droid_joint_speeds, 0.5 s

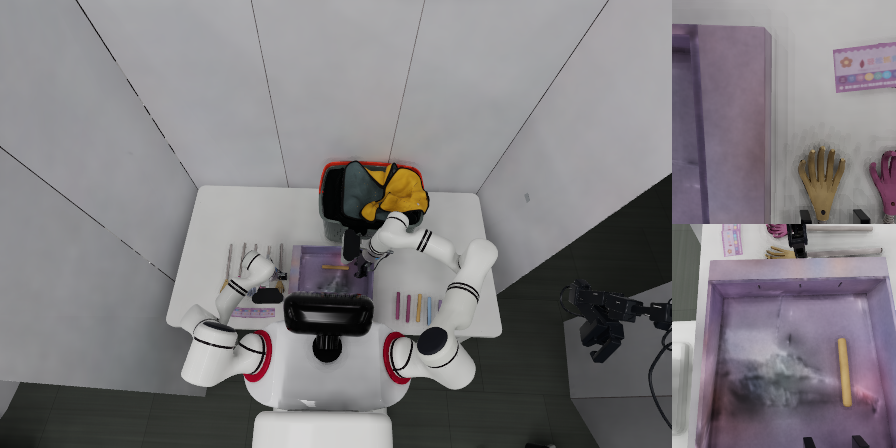R joints 61 81 -129 -91 -98 -78 154, 316 -85 159, 0 24 -97, 100 -2 0, 33. L joints -20 -110 109 94 156 88 -35, 320 204 27, 21 -3 -98, -1 100 -3, 37. Camera -104 -16 1292, 46 1 -89, 2 -100 0

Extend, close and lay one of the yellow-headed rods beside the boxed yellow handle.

[0.00, 0.00, 0.00, 0.00, 0.00, 0.00, 0.00, 0.47, -0.01, 0.05, 0.09, -0.10, -0.04, -0.14, -0.05, 0.39]
